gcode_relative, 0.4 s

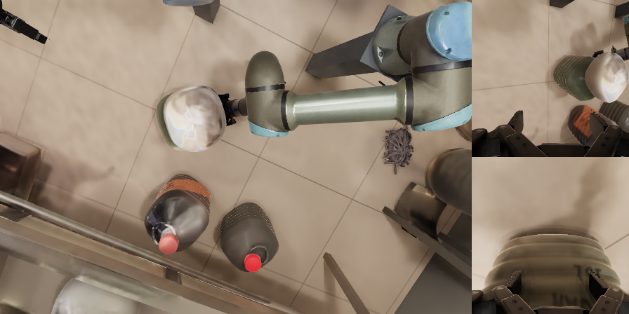R -411 62 122, -36 43 -83, -77 -64 0, 87. L -402 621 637, -18 -41 -89, 1 -91 42, 87. Camera -314 85 1531, -18 -14 -97, 43 -90 5

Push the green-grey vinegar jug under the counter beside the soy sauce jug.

T1 G91 G1 X4.8 Y-6.4 Z-5.9 A-0.9 B-0.8 C-0.2 S87.6
T2 G91 G1 X0.0 Y0.0 Z0.0 A0.0 B0.0 C0.0 S87.1
